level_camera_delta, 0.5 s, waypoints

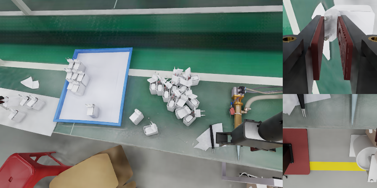R 196 648 83, -2 100 1, 98 3 -18, 86. L -822 651 323, 35 74 58, -39 68 -63, 13. Camera 765, -17 90 41, 98 18 0

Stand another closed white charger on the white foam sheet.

R500500500500500500500 L504534508487498507487
